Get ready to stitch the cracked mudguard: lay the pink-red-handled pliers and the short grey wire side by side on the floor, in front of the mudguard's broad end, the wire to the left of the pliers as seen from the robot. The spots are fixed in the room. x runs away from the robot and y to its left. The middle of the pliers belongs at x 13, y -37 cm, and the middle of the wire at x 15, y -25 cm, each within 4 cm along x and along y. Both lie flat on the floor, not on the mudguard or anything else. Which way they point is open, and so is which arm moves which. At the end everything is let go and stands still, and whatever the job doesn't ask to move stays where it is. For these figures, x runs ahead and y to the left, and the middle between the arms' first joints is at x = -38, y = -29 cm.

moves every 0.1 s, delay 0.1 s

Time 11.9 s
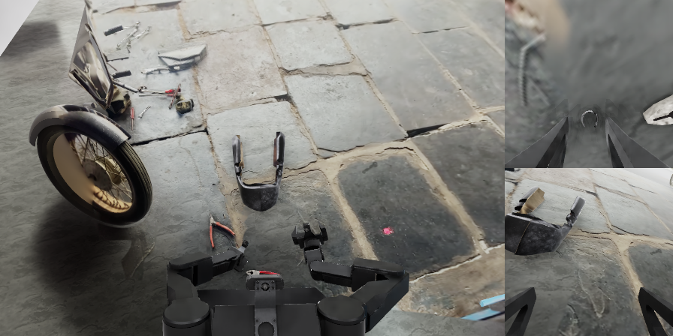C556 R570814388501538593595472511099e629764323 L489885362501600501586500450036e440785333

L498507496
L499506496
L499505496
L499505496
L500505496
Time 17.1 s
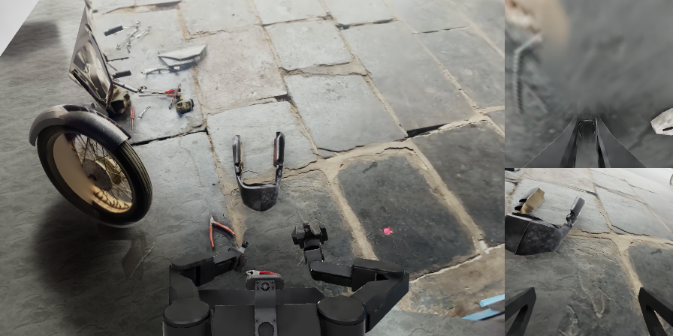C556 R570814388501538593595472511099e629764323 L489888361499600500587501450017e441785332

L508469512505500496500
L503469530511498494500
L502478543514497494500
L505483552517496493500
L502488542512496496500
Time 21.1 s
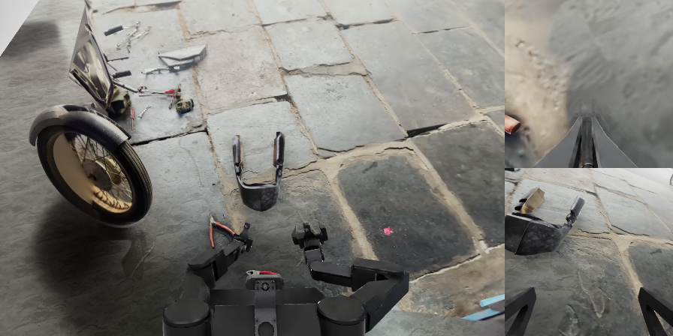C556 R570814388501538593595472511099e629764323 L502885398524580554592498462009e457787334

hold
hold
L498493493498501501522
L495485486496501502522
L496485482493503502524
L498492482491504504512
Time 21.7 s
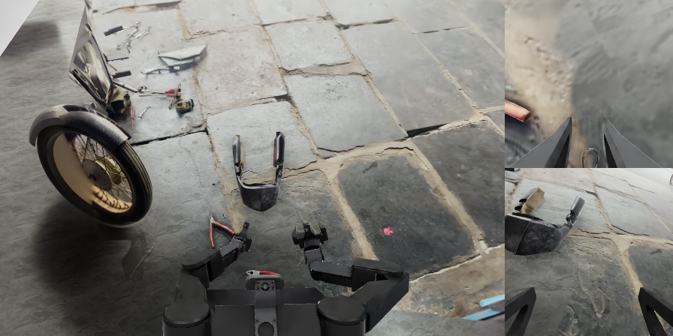C556 R570814388501538593595472511099e629764323 L499881395521585548593499462034e451787334

L506496489495504502507
L506494494497504501513
L497495495495502503512
L494496495495502504507
L495497497497501503500
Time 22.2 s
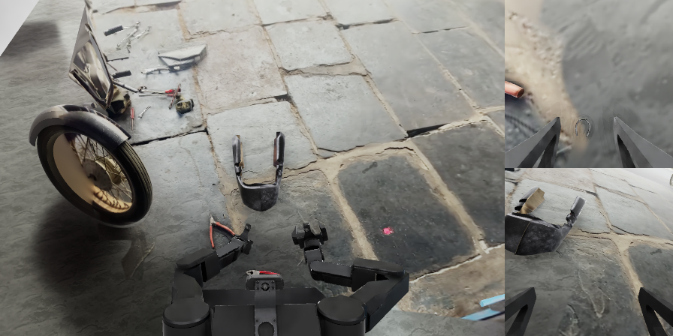C556 R570814388501538593595472511099e629764323 L500880389519591537591498458051e446785334

L497497496497501502509
L497497494496502503509
L495497494496502503506
L496497498498501502500
L497498501
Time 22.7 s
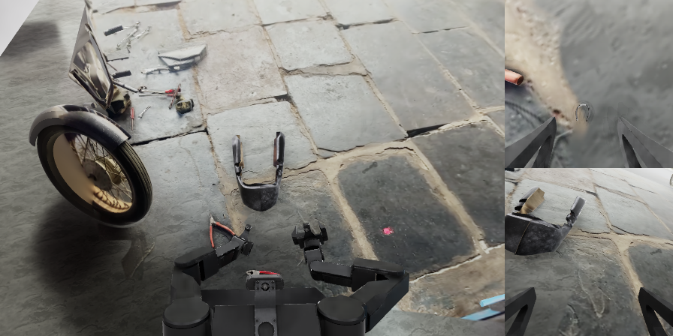C556 R570814388501538593595472511099e629764323 L499879386516594531590499457060e445784335

L498500501
L498500501
L498500501
L498500501
L498500501
L498500500
L498500500
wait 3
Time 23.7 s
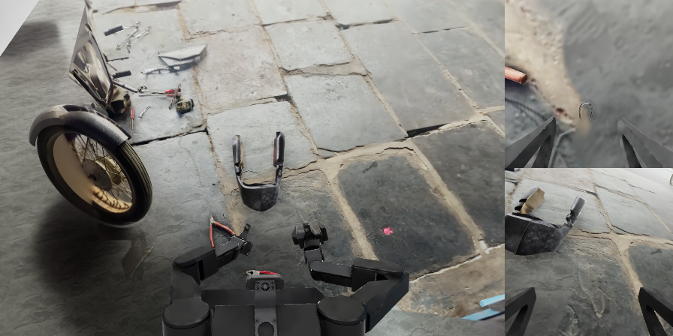C556 R570814388501538593595472511099e629764323 L498878386515594531590499457060e444784335

hold
L502504500500500500460
L502507500500500500460
L504511499499500500465
L501515499499499501485
L506514498
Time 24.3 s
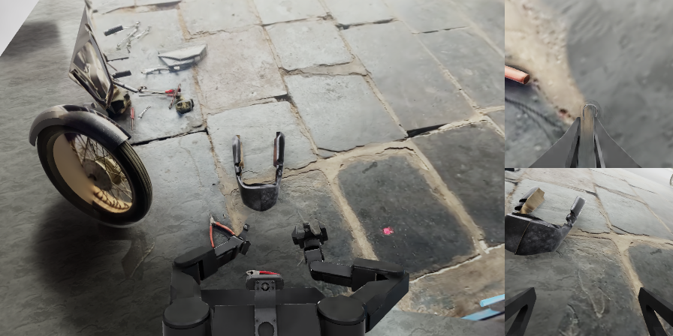C556 R570814388501538593595472511099e629764323 L496881388515594532590500457010e445784335

L510513496
L509511496
L505512496
L505511495
L506511494
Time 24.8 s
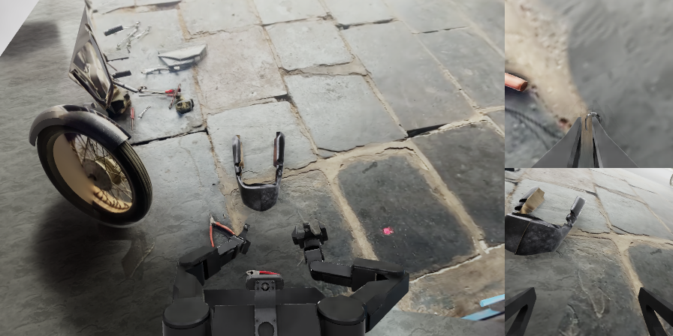C556 R570814388501538593595472511099e629764323 L497883389515593532590500457010e449784336

L508510493
L508510492
L507510492
L507510491
L507510491
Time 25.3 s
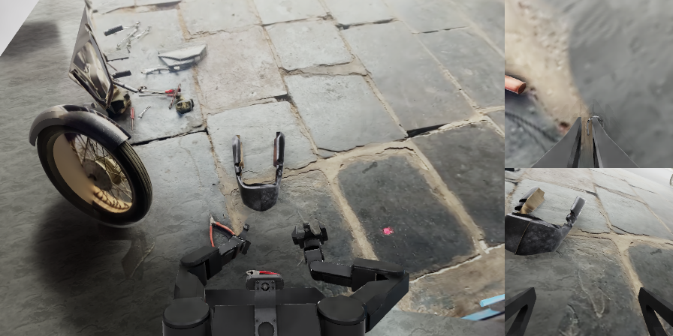C556 R570814388501538593595472511099e629764323 L496885389515593532590501457010e451785336

L508509491
L508509492
L508508492
L508508492
L508508492
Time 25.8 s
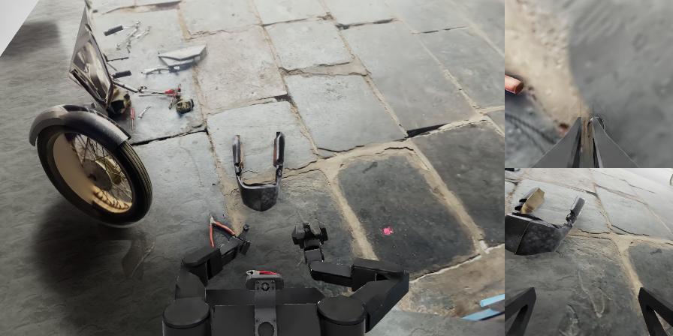C556 R570814388501538593595472511099e629764323 L496886389515593532590501457010e452785336

L508507492
L508507491
L508506492
L508506491
L507504493
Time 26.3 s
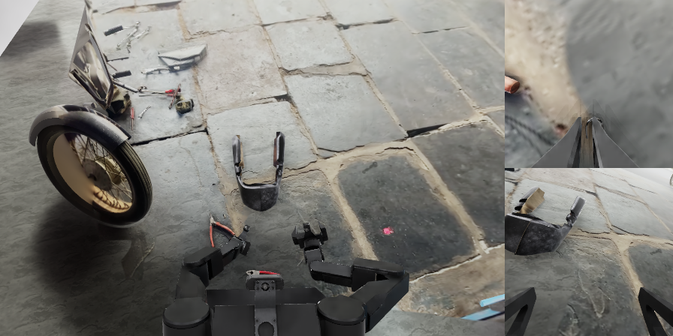C556 R570814388501538593595472511099e629764323 L498887388515594532590500457010e453785336

L503502497
L501502499
L501502499
L500502499
L500502499
L500502499
L500502499
L500502499
L500502499
L500502499
L500502499
L500501499
hold
L500501499500500500495
L500501499500500500495
L501501499500501500495
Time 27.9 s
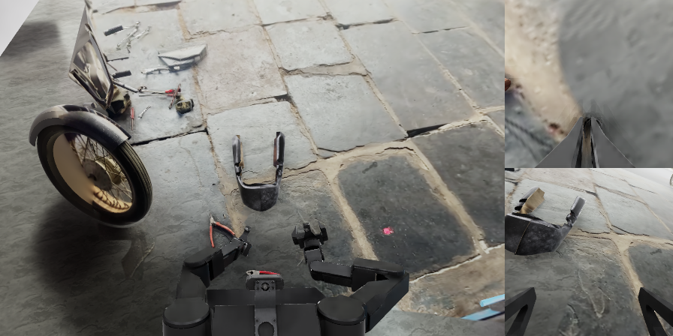C556 R570814388501538593595472511099e629764323 L498887388514594532591500457004e453786335

L503501497
L503501497
L503501497
L503501497500501500508
L503501497
L503501497
L503501497
L504501497
L503501497
L503501497
L503501497
L503501497
L504501497
L503501497
L503501497
L503501497
L503493500
L503485502
L503482509504500497500
L501481517507499495500
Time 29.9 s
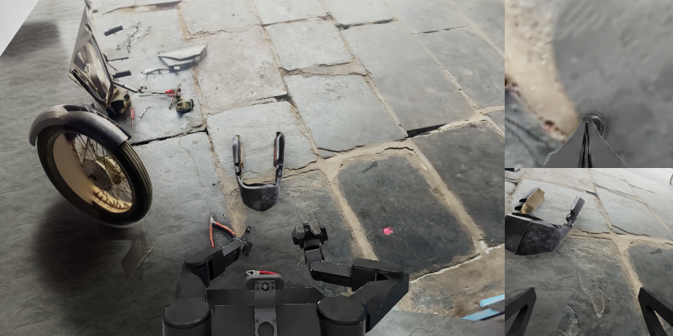C556 R570814388501538593595472511099e629764323 L502885387516593532590499457001e453786335

L489487519507497497500
L488489521508497497500
L491489521509497497500
L491490520508497498500
L490491520508497498500
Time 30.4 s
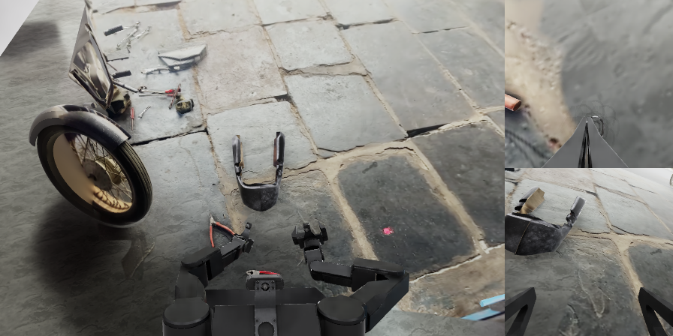C556 R570814388501538593595472511099e629764323 L502881394521587544592498460001e451786335

L489491521509496498500
L488495519507496499500
L490497518506497499500
L488502516504498500500
L495505512
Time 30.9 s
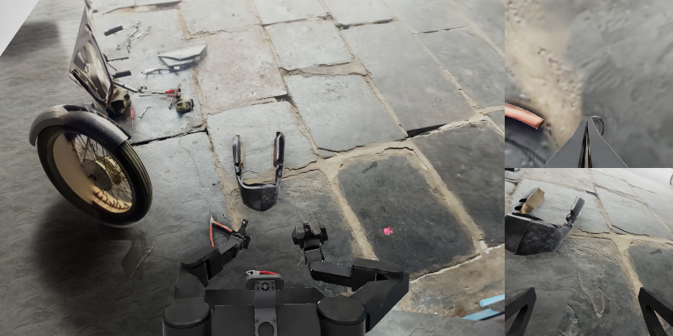C556 R570814388501538593595472511099e629764323 L498880400521582554593499464001e451786335

L500504508
L499503506
L497503506
L495503507
L496502506
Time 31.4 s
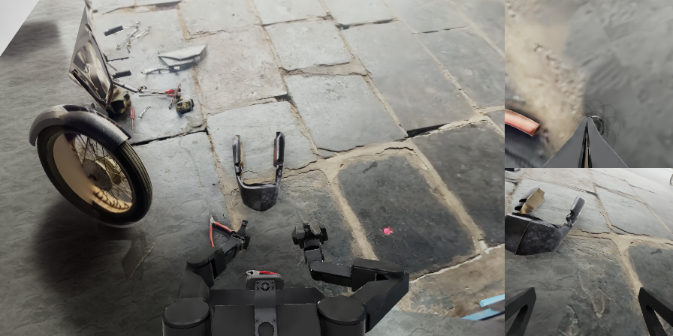C556 R570814388501538593595472511099e629764323 L498884401521582554593500464001e457786336

L498501505
L498500505
L499500505
L499500505
L499500505
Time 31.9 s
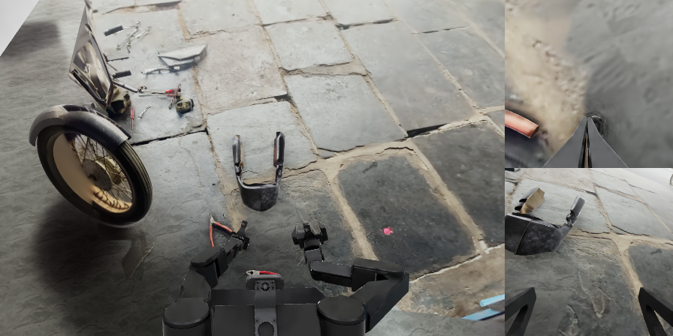C556 R570814388501538593595472511099e629764323 L498886401521582554593500464001e460786336

L498499505
L498499505
L498498505
L498498505
L499497505
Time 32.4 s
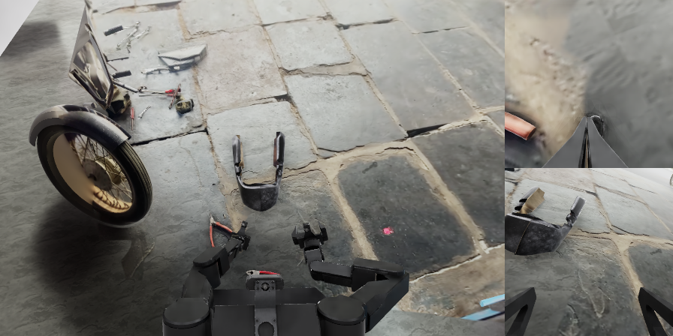C556 R570814388501538593595472511099e629764323 L498887401521581554593500464001e462786336

L498497505
L498497505
L498497505
L498497505
L498497505
L498497505
L498497505
L498497505
L498497505
L498497505
L498497505
L498497505
R494509495497495500500 L499497505501499500514
R488518490494490499500 L498497505501499500511
R488527484491489497493 L498497505500499500506
R488530482491487496493 L496496505
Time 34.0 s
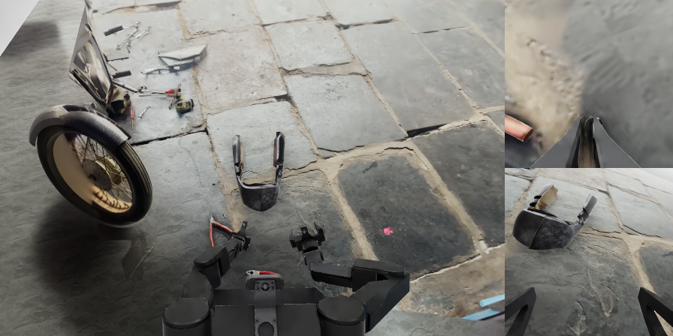C556 R564819384489543589593473524096e629764323 L499887401522581554593499464011e462786336

R493522489494491496500 L497496505
R497523491494492495495 L499492504
R491526489492488495495 L500489504
R496523491494491496500 L504488503502501498500
R495523491495491496495 L495480502501502499500
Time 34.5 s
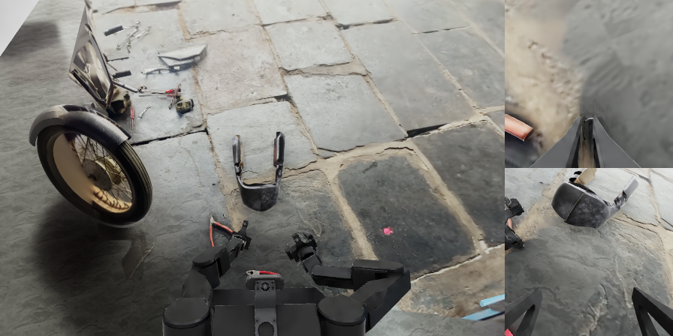C556 R557830376474556579585474547087e628763324 L500885402520581554594500465011e459786336

R490527489493488495495 L491471499
R492523491494491496500 L493471500502504498500
R492519494496492497495 L492471498500508499515
R486521492495490498495 L488468496498511500515
R483524490494489497500 L479463498499512501510
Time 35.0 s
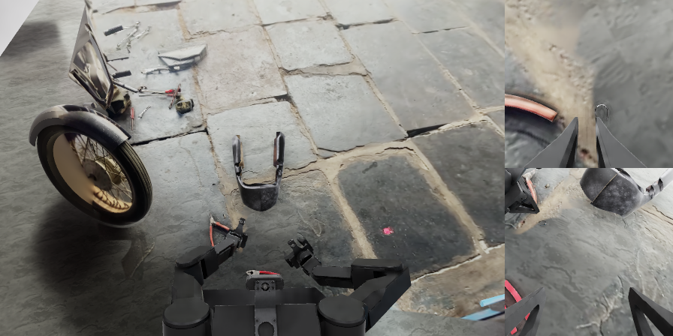C556 R552840370463565566573477564077e627762326 L495874399523584549591499459024e443783335

R490516496497493497500 L478474500501507501500
R490515497497493498495 L482476497500508501515
R487519493495491498495 L484475490497511501514
R484524491494490497500 L480467493498513501508
R488517495496493498500 L476474501501507502500
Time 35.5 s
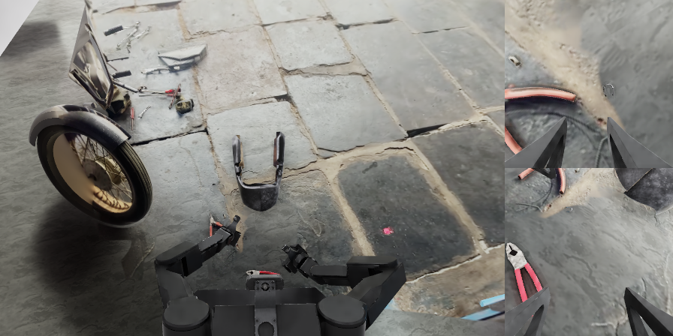C556 R546848364455572553561481577072e623763329 L485863397528587541584498446039e427775336

R490516496497493497495 L476476498500507503514
R488520493495490497495 L481476489497511502514
R484524490494489497500 L477469490498512501509
R490516497497494498500 L475476499500506502500
R489519495496492497500 L480481498500505502508
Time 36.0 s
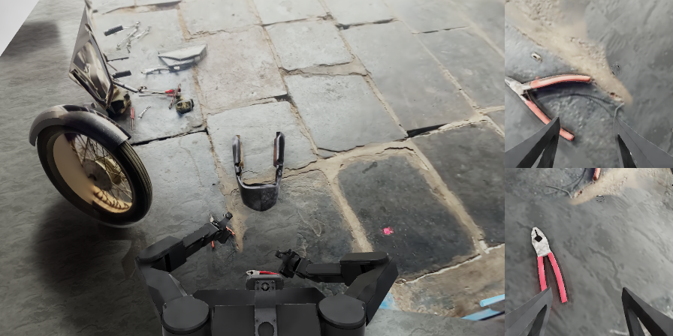C556 R540856360451577541549486586067e618765334 L472853396528589535578500437052e415765335

R485525490494488497500 L489484490498508501508
R484523492495489497500 L491483491498507501505
R487520495495491497500 L487487499
R491518496496492497500 L493494499
R491518498497494497500 L500497495
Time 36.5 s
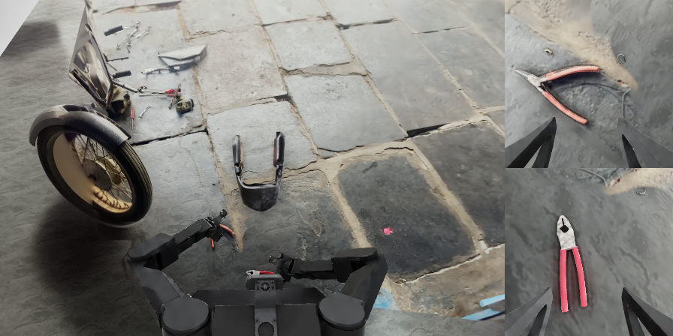C556 R535865354448582523532494595067e611767338 L469849395529591531573500432059e410760335

R491515496497494498500 L500498495
R493512498498495499500 L500498495
R495510500498497499500 L500498495
R495508501499497498500 L498498496
R494508501499497498500 L496498498
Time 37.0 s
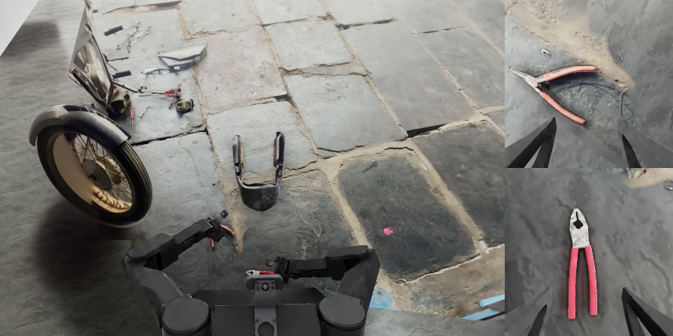C556 R532870351448584515525498597067e606769340 L470848394530591530572500431059e410760335

R492507500499496499500e492506500 L498499499
R493508500499497499500e493507499
R494507501499499500500
R494506499
R495504499
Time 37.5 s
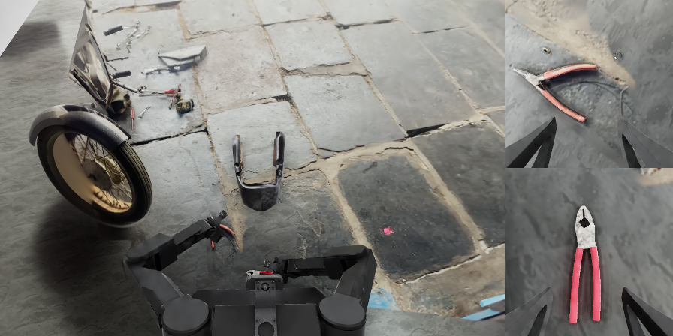C556 R531872350448585510520500598067e604770340 L469848393529591530572500431059e409760334

R496504499
R496504499
R496504499
R496502498
R498501500
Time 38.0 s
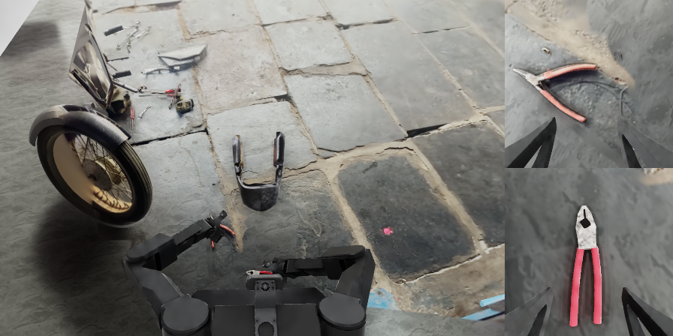C556 R530873350449585510520501598067e603771340 L469848393529591530572500431059e409760334

hold
hold
hold
hold
R491509501
R483518504500502500500
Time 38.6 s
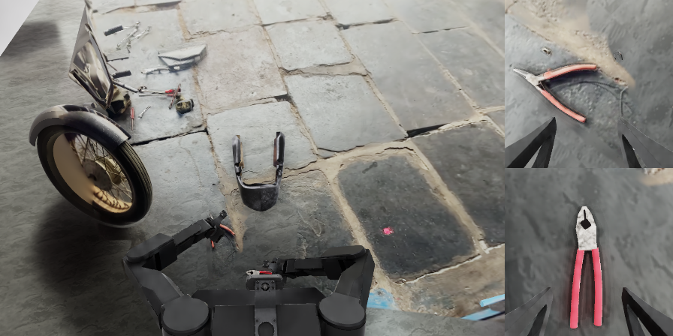C556 R530874350449585510520500598067e601772340 L469848393529591530572500431059e409760334

R485515503
R489513502
R493513506
R495511506501502499500
R492507502500502500495
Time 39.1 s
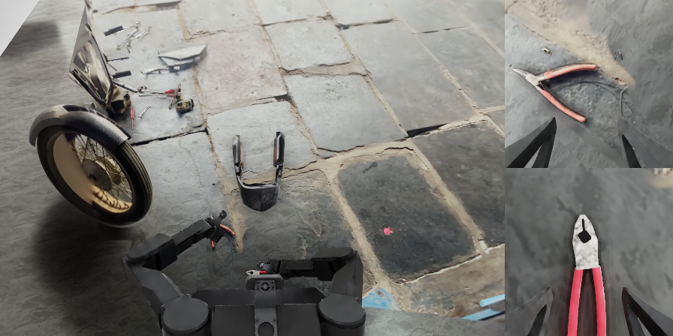C556 R522881351449585511521500598067e593777340 L469848393529591530572500431059e409760334

R494508502500501500495
R497506503
R497505503
R498505502
R496507502
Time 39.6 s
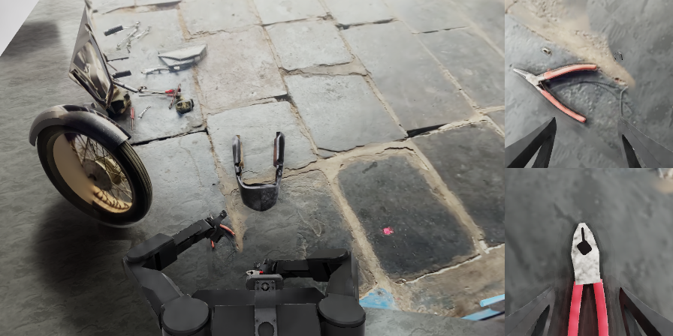C556 R520883352449585512522500598062e589779340 L469848393529591530572500431059e409760334

R497506501499501500495
R500506501499501500495
R502505501
R502505501
R500504500
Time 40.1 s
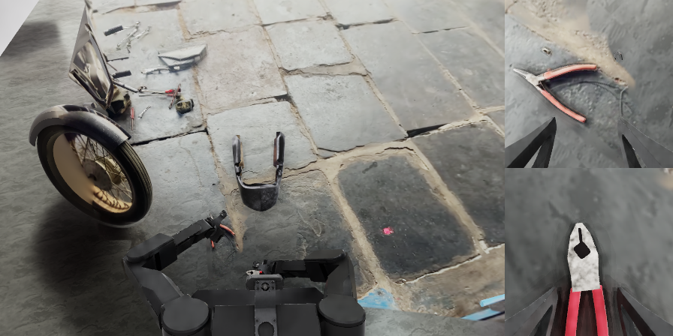C556 R519886352449585512522500597057e586781339 L469848393529591530572500431059e409760334

R500503500
hold
hold
hold
hold
R501500499500500500460
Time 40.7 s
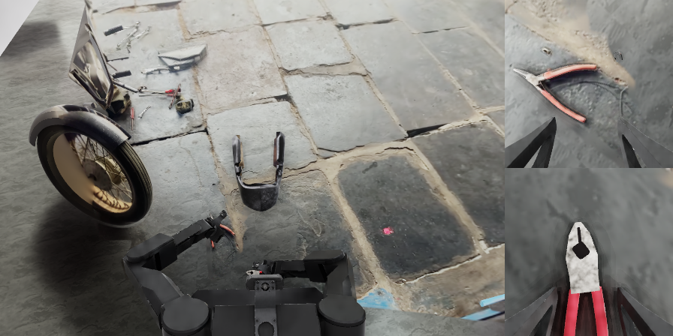C556 R519887352449585512523500597057e586781339 L469848393529591530572500431059e409760334

R501501499500500499460
R501500499500500499460
R500500499500500500467
R500500500500500500467
R500500500500500500467
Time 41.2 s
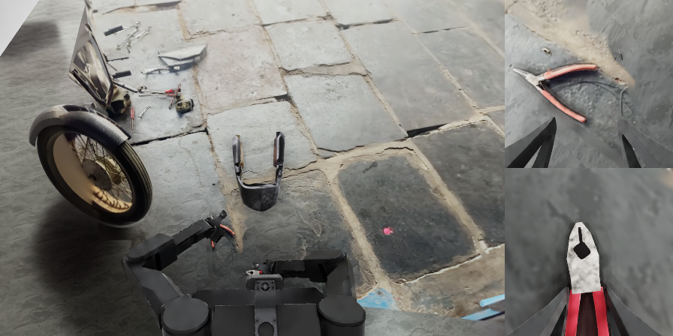C556 R519887352449585511522500597034e587780340 L469848393529591530572500431059e409760334

R500486500
R500472500
R502462508500503502490
R504460522501508502490
R504471533502512503490
R504482535502514503490
